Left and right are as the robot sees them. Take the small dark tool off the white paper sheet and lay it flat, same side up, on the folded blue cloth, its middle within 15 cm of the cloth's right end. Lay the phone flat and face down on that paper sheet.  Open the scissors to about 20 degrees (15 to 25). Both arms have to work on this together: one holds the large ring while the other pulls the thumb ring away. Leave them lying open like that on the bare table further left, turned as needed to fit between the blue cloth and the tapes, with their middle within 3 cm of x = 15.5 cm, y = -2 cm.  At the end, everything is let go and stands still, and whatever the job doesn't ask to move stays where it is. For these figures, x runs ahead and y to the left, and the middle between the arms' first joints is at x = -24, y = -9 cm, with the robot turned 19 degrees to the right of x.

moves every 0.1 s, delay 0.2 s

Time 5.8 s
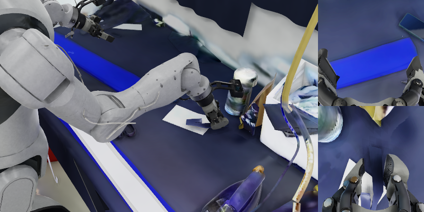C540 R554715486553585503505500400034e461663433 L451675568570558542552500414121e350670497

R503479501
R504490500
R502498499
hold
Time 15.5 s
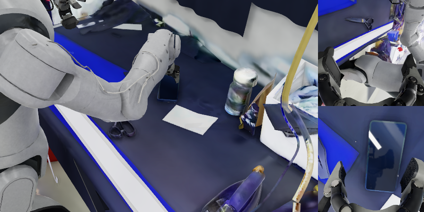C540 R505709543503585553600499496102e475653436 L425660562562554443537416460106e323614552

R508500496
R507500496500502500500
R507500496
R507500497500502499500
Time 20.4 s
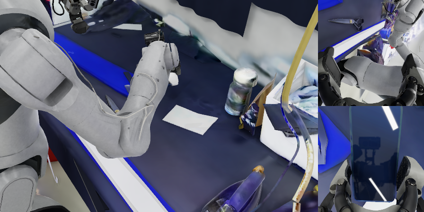C540 R506695536509566574598479507082e477663414 L436659554561548436537412469106e331623554

R491487486512489490490 L522499485494501500500
R492489486512489490490 L522499485494501500500
R491490487512490490490 L522499486494501500500
R491491487512490490490 L522499486494501500500e519506503
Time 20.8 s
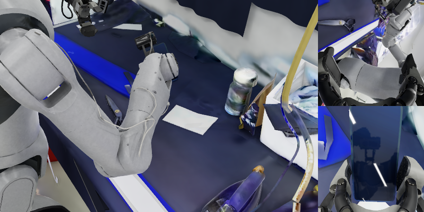C540 R502686531504548588591461516082e478664399 L446658548560542431537410477106e339629555

R491491487512490490490 L522499485493501501500e519504503
R492491486512490490490 L521500485494501501500
R492491487512490490490 L522500485494501500500
R492492487512490490490 L521500485494501500500
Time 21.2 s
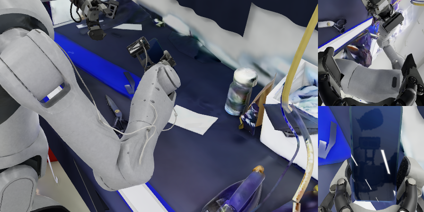C540 R499680526497530595581445520082e479662390 L454658542558536427537408485106e346632555

R493493488512490490490 L521500484494501501500
R493495488512490490490 L520501483494501501500
R493494488512490490490 L519501482495501500500
R494493488512490490490 L519502481495501500500
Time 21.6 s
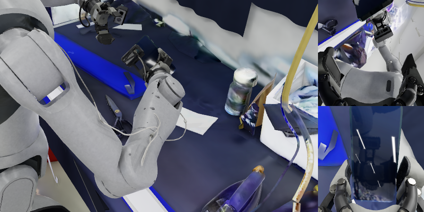C540 R495675522485512598569430519082e481659384 L462658536557530424538408492106e353636554

R494491489512490490490 L518503480495501500500
R494492489512491490490 L516504479495501500500e514505497
R494492490511491491490 L514504481496501501500e511503498
R496495491509492493490 L511504484497501501500
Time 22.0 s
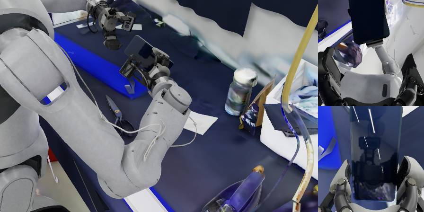C540 R491670517471497596555418514082e483658384 L470659528556525421537407497106e359639553

R497495494507494494490 L509503487
R498498497504497496490 L505503492
R497498498504497497490 L504503493498500500500
R497498497504497497490 L505503492
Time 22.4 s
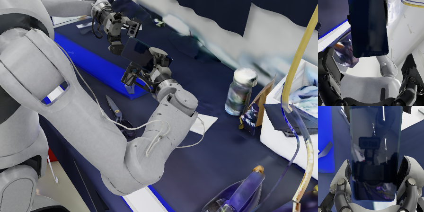C540 R490668514462489592546411508082e484657385 L474660523556522420537407500106e363641552

R497497497504497497490 L505503492
R497497497503497498490 L504503493499501501500
R498498498503497498490 L503503493
R498498498504497497490 L504502493498500501500
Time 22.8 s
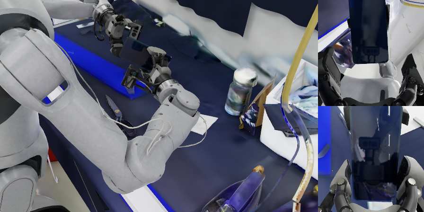C540 R489666513457485589541409505082e485657386 L476660520556521420537407502106e364642551

R498499498503497498490 L504501495
R498500499 L502501496
L500502498
L500502499
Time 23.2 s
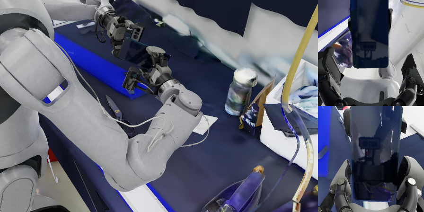C540 R488665512453483587538408502082e485656387 L477661518555520419538407503106e365643550

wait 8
L502501497
L504501494
L508502488500500500495
L509503486500500500495
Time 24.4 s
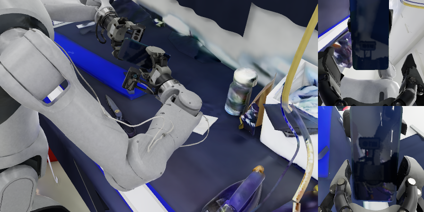C540 R488665512453483587538408502082e485657387 L477661517555520419538408504106e366643550

L507502487
L506502490
L506501492
L505501492
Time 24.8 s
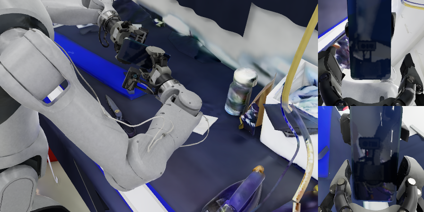C540 R488665512453483587538408502082e485657387 L481662513556520419538408504101e368645548

L504501494
L504501494
L504501494
L504500494
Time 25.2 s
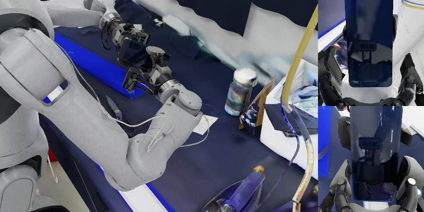C540 R488665512453483587538408502082e485657387 L482663510555520419538408504101e370646547

L503500496
L502500498501500499460
L501500499501500499460
L501498500500500499460
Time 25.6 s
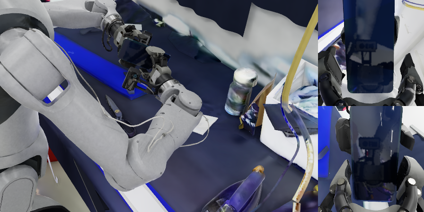C540 R488665512453483587538408502082e485657387 L483664508555520419539408504096e371646547

L501497500500500499460
L501497500500500499460
L500498500500500499460
L500498500
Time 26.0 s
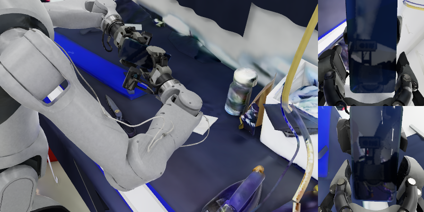C540 R488665512453483587538408502082e485657387 L484664508555520419539408503086e371646547

hold
L500498500
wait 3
R500501500500500500523
R500501500500500500523
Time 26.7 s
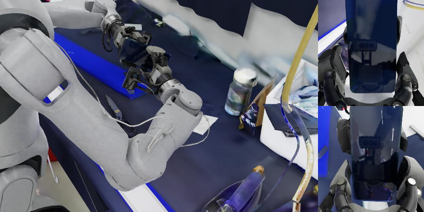C540 R488665512453483587538408502082e486656387 L483664508555520419538408503086e370646547

R500501500500500500520
R502499500 L500502501
R502499500
hold
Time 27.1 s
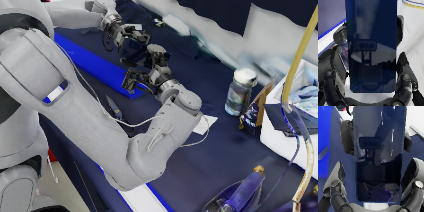C540 R487665512453483586538408502103e485657387 L484663508556519419537407503086e370646547

hold
R505502492
R509503484
R514506474497501502496 L498500503502501500490
R516507468495502504500 L496500507504502499490
R512507471495501504500 L496499508505502499490
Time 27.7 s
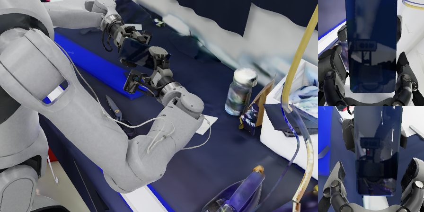C540 R490666508453483587539408503103e486656385 L483663508555520419538407503086e371646547

R507506476492501508490 L503506504510503497490
R503505479488502512491 L510513499514504494490
R501505481486503512486 L515516494516505494490
R499504482487502512490 L517517493517506494490
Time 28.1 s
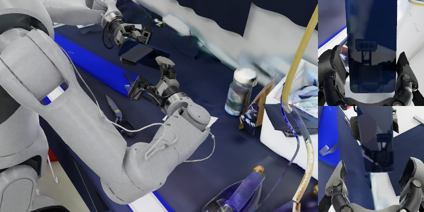C540 R494668498456487589548413511095e486652375 L484665511553527420534406491086e372644549

R497503484487502513485 L518516493517506494490
R497504485486502513490 L518517493517506494490
R496503486486502512486 L518517492517506494490
R496502487487502512491 L518517493517506494490
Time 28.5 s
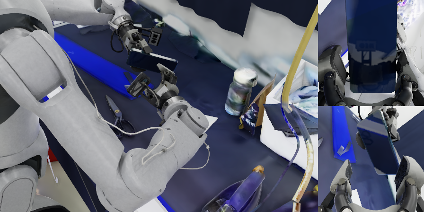C540 R494670492461496592564427524077e485647366 L490672508550542424525409466086e380641548

R496502487487502513486 L518517493517505494490
R496503487487502513490 L518517493517505494490e518499492
R496503487487502512485 L518517492517506494490e518500491
R496503487486502512490 L519516492516506493490
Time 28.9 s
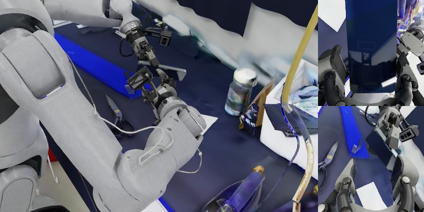C540 R493671487464507593578447534061e485641359 L497680506549556433514419443086e388639547

R496503487486502513486 L519516493516506493490
R496503488487502513491e499487490 L517518493517506494490
R495503488487502512486e500488491 L517518492517506494490
R495502488487502512490 L518517492517506494490
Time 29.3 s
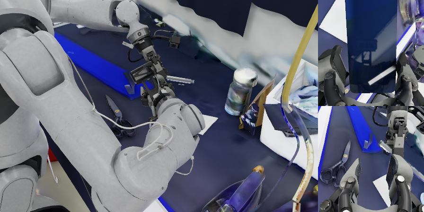C540 R491672482465518592587470539044e485634355 L505687504549566444502435424086e395638543

R495502487486501513485 L518517493517506494490
R496503487486501513490 L518517492517506494490
R498501493493501506494 L518517492517506494490
R499500497 L517517492517506494490
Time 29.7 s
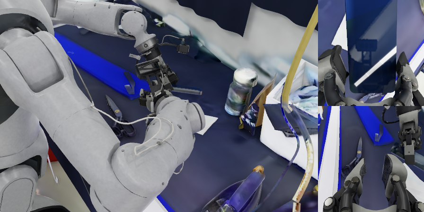C540 R490674477463529588592495540027e486630352 L512694502551574457490455411086e402636539

L517518493517506494490
L518518493517506494490
L518522493517505494490
L518525493517505494490e515505474
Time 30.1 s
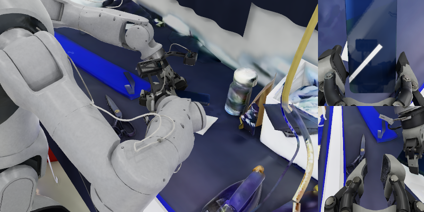C540 R490674476463531587592499539024e486627351 L519701499555578472480479404086e408635533

L510530495511504497490
L503533495504502499490
L499523500
L498516500
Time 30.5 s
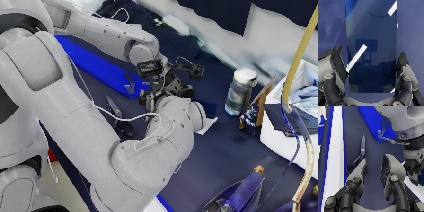C540 R489674476463531587592499540024e486627351 L525711497559579483473499404086e414636525

L500513498
L499513498
L499509499
L499504499
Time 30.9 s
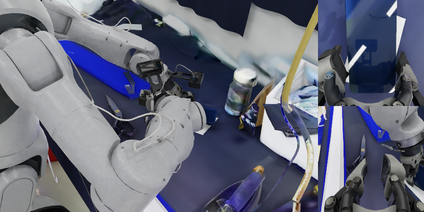C540 R489674476463531587592499540024e486627351 L525717497559579484474500404086e415638521

Re503496501 L499502499
Re503496501 L499502499500500500514
L499502499500500500513
L499502499500500500511
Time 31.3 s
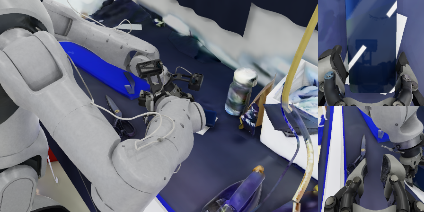C540 R489674476462531587592500540024e486627351 L525719497559579484474500404086e415638520

L499502499
hold
hold
hold
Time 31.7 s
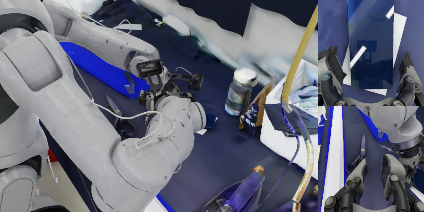C540 R489674476463531587592499540024e487626351 L525719497559579484474500404097e415639520

L500494501
L500488501
L501490501
L501490502
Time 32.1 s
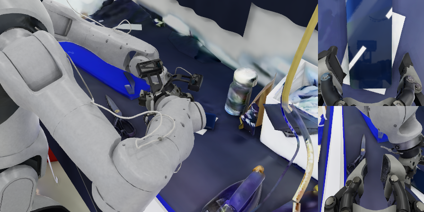C540 R489674476462531587592499540024e487626351 L525718497559579484473500404097e415639520

L500489501
L501488502
L502489502
L501491502
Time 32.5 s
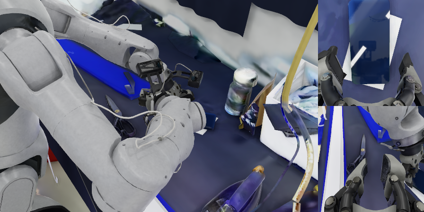C540 R489674476462531587592499540024e487626351 L525715497559579484473500404097e414638523

L501491502
L501491501
L502492502
L501495502
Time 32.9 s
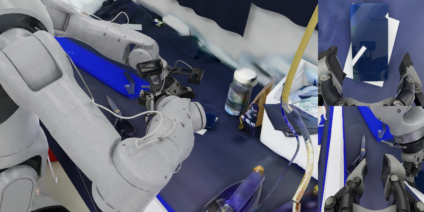C540 R489674476462531587592499540024e487626351 L525712497559579484473500404097e414637524

L501497502
L501498502
L501498501
L501498501
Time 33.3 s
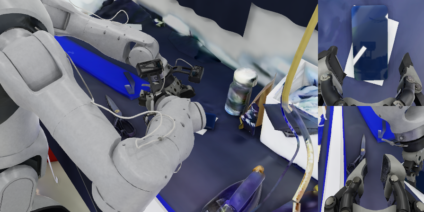C540 R489674476462531587592499540024e487626351 L525710497559579484473500404097e414637525

L501498501
L500499501
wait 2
R500502501499500500500 L498494503500498502500
R499503501 L495489506500496505500
R498506502498499499500 L491483510499492509500
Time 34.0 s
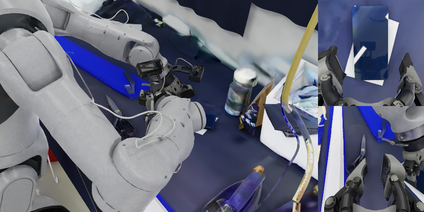C540 R489674476463531587592500540024e487626351 L525710497559579484474500403097e414636525

R497509503496498498500 L486482513498488512500
R496510504496498498500 L483485513498487513496
R496510505497498498500 L481489511499488513500
R496511504497498498500 L480492511499488514491
